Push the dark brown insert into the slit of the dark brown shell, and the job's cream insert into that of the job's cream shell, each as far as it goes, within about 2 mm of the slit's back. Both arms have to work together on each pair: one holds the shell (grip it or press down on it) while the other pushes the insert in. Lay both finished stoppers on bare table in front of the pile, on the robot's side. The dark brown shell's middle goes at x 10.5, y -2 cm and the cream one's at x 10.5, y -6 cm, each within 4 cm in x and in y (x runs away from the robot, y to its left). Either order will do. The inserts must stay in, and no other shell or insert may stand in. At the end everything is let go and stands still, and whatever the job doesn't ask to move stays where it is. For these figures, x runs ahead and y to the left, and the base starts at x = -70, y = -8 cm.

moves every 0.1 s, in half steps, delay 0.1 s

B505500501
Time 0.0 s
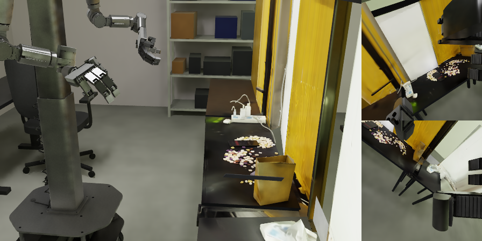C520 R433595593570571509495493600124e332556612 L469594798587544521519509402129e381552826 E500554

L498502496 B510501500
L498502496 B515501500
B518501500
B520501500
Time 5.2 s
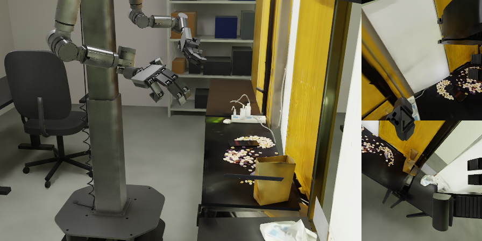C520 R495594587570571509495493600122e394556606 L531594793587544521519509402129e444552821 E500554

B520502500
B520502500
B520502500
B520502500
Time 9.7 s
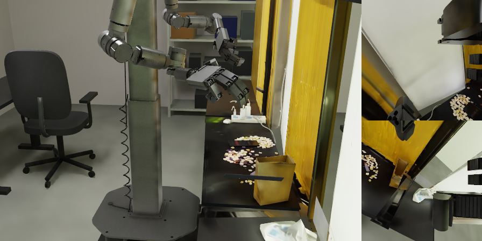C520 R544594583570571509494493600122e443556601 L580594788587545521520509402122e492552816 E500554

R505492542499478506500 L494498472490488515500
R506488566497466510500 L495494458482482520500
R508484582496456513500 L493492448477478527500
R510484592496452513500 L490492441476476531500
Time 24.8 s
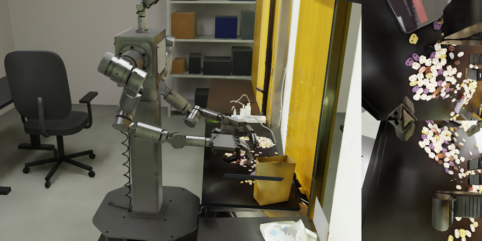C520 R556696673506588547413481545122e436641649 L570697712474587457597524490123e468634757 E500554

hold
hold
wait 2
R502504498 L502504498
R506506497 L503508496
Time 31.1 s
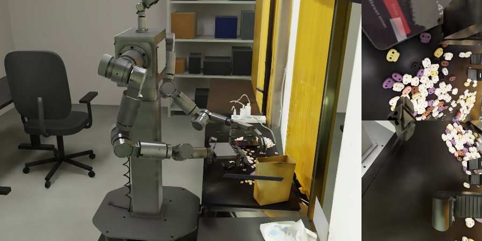C520 R550703667492587548403481518122e440653610 L582704714475586456597524492124e482639765 E500554

R500508500 L500508500
R500506500 L500506500
R500504500
hold
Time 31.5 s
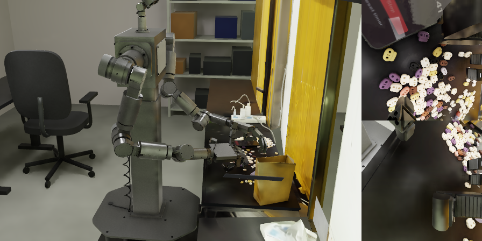C520 R550703667492587548403482518122e440653611 L583704713476586456597523492124e483638765 E500554

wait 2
R498502498 L500502502
R496502499 L501500504
R490504497500496500500 L500502512502504500500
R483504496500494500500 L499506520502508500500
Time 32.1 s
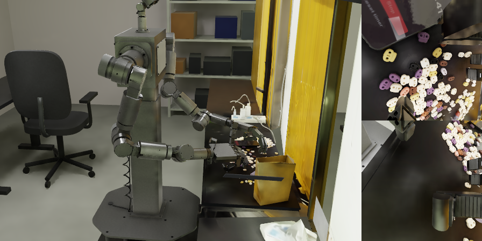C520 R549704667492587548403482517123e440653610 L582704714475586456597523490124e483640767 E500554

R479504495500492500500 L498506532502510500500
R477504495500490500500 L499504536500510500500
R473504495498488500500 L495506539502510500500
R473502497498486500500 L493504541502510500500
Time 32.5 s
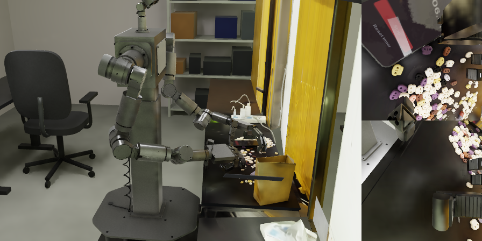C520 R545704666489588547402482510123e440653603 L582704721472586458596523484124e483644774 E500554

R476502499500486500500 L489504538502508498500
R478502499500486500500 L486502532502506498500
R486502498500492500500 L488504520
R494502499 L493504511
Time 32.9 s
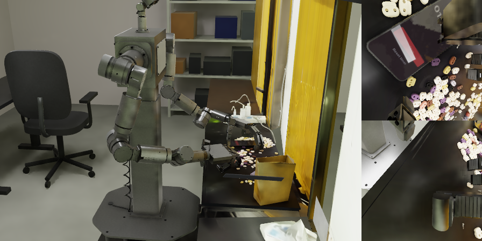C520 R541704665485588546402482502123e440652596 L580704727471587459595523480124e481646780 E500554

L496502502
L500502500
hold
hold
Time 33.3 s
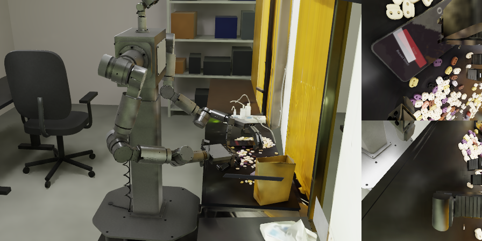C520 R541704665485588546402482502123e440652596 L580704728471587460595523480124e481647781 E500554

hold
R498500500500498500500 L498502502
R496500501 L497502504
R490502499500494500500 L493502509500504500500
R486502500500490500500 L490504515
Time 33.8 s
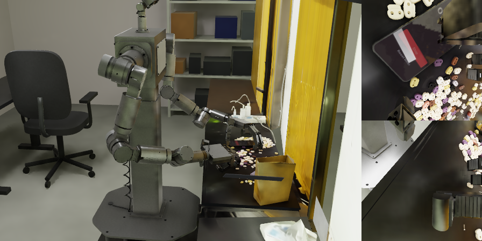C520 R540704666484588545402482499123e441652594 L579704728471587460595522478125e480647782 E500554

R482502498500488500500 L487502524500508500500
R478500501500486500500 L483502526500512500500
R476500503500486500500 L486502532502514500500
R476502503498486500500 L486502534502516500500
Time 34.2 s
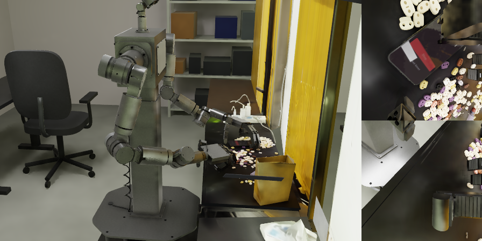C520 R535704666480587544402482490123e443650588 L576704734467587462593523471125e480649789 E500554

R476500503500484500500 L484502534502514500500
R478500503500484500500 L484502530500512500500
R480502503500484500500 L481502525500508498500
R478502505500484500500 L480502519
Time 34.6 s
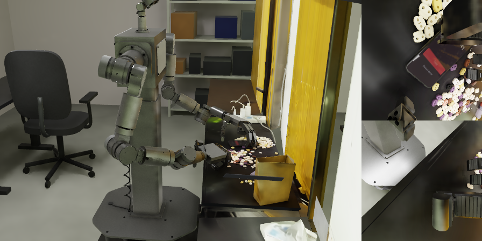C520 R531704667476587542403482481123e446649583 L573704739464586465590523464125e481651795 E500554

R478500505500484500500 L477502509500496500500
R480500505500484500500 L476500503500492500500
R482502504498486500500 L477502497500488502500
R484502504498486500500 L481502492500488502500
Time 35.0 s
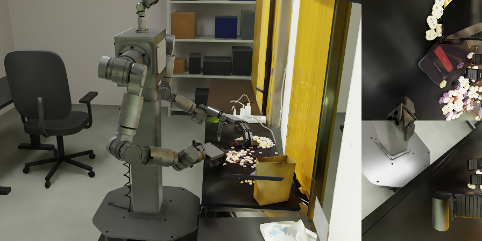C520 R527704668471587539406482470123e450647578 L568705741466587464592523467125e475652796 E500554

R490500501500490500500 L487502494500492500500
R496500499 L492502497
hold
hold
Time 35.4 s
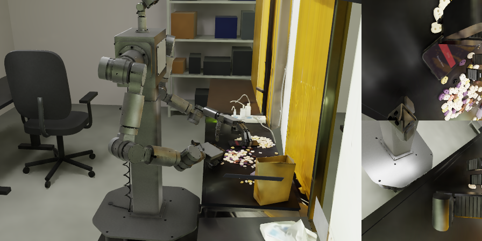C520 R525704668469587537408482465123e453646577 L566705740467587462593523471125e470651793 E500554

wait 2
R500498500
R502496502
R504486499
R502476498
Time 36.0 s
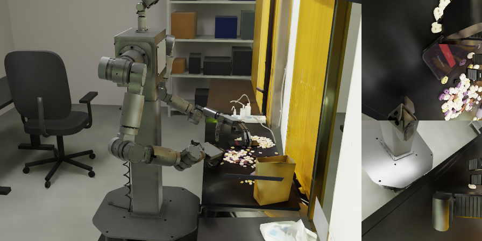C520 R525703668468587537408482465122e453645576 L566705740467587462593523471125e470651793 E500554

R502466502
R505458505
R507458507
R507462507
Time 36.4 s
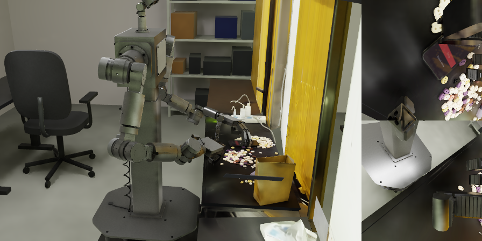C520 R526696669468588537408482465122e455643572 L566705740467587462593523471125e470651793 E500554

R504490503
R502518500
R500526500
R500520502
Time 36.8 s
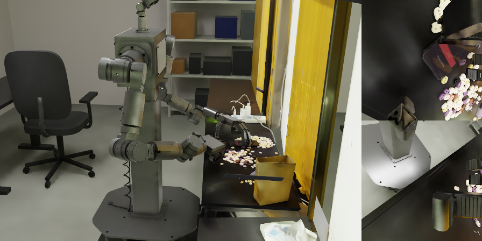C520 R526696670468588536408481465122e456643571 L566705740467587462593523471125e470651793 E500554

R500510502
hold
hold
hold
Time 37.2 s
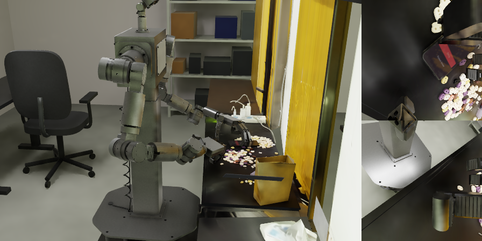C520 R526698670468587536408481465122e456644573 L566705740467587462593523471125e470651793 E500554

R504504498
R506508497
R506516497
R506524497
R504522498
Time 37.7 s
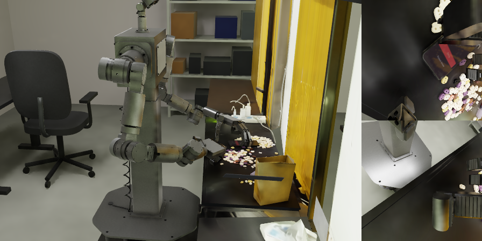C520 R527701669468587537408481465122e456644575 L566705740467587462593523471125e470651793 E500554

R502516500
R500512500
R500510500
R500508502
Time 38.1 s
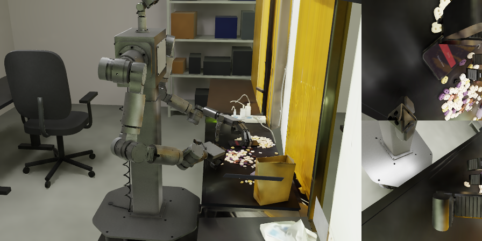C520 R528703669468587537408481465122e456645577 L566705740467587462593523471125e470651793 E500554

R500506502
hold
hold
hold
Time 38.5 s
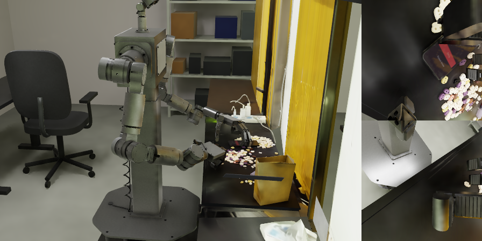C520 R528704670468587537408482464122e456646578 L566705740467587462593523471125e469651793 E500554

hold
R500502498 L500502498500498500500
R498502498 L498502496
R492502501500496500500 L491502491500494500500
R486504502 L486502484500488500500
R484502504500494498500 L479502478500486502500
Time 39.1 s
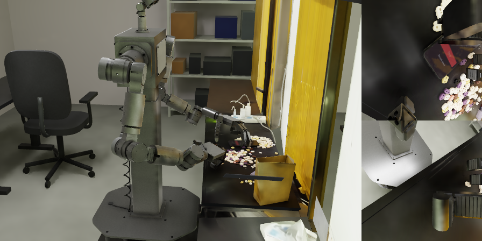C520 R527704669468588537409482464123e456646577 L565705739469587462594522475125e467651791 E500554

R481502508500492500500 L477502477500488502500
R483502510500490500500 L477502479500490500500
R483502512500490500500 L475502481498492500500
R485502512500490500500 L476502489498498502500
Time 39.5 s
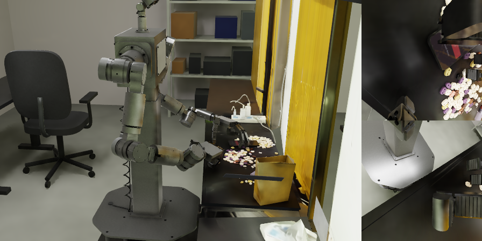C520 R524704671467588535411483458123e457645577 L561705734473587460596522483125e460649783 E500554

R487500512500490500500 L477502497500504502500
R491500507500494500500 L486502502
R494500503 L492502503
hold
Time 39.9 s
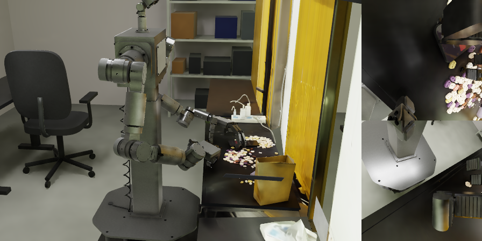C520 R522704673465588533413483453123e459645577 L557705733471587460596523481125e457648783 E500554

hold
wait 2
R498502500500498500500 L498500500500502500500
hold
R496502502500494500500 L490500503500504500500
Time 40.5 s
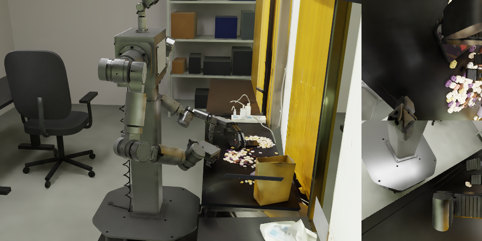C520 R521704673465588533414483453123e459645577 L556705733471587460595523480125e456648784 E500554

R492502503500492500500 L482500504500506500500
R491502505500490500500 L474502505
R491502507500488500500 L469502506
R493502507500486500500 L468500500500496500500
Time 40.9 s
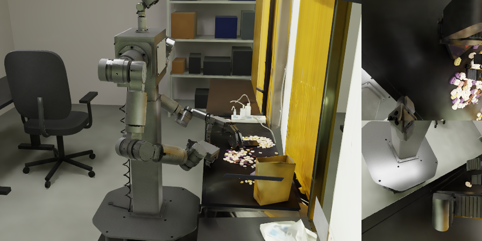C520 R519704675463588530417483447123e463644577 L551705734470587460595523478125e453648785 E500554

R493500509500484500500 L467500492500494500500
R493500509500484500500 L466502488498494500500
R495502507500484500500 L468502488
R497502506500482498500 L473500493500502502500
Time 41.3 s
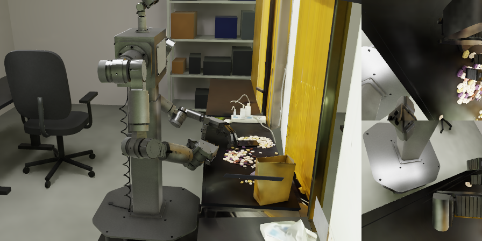C520 R518704676459587527423483439123e468642578 L546705733472587460596522481125e448646782 E500554

R499500506500480498500 L478500499500506500500
R501500504498480500500 L479502509500512500500
R502500502498480500500 L480500515500516500500
R504500501500478500500 L481500523502518500500
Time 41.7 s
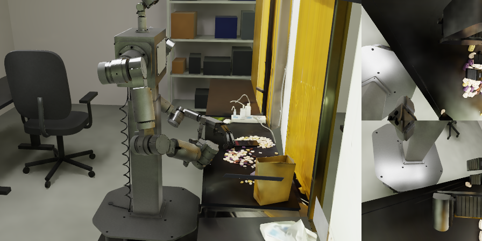C520 R518704677456588520432483429123e476640581 L541705733469587461594523476125e445646786 E500554

R504500501500478500500 L479500525500518500500
R506500503500480498500e535492540 L481502525502518498500
R506500501500480500500e534492544 L484502520502520498500
R504500501500486500500 L490502513500514500500
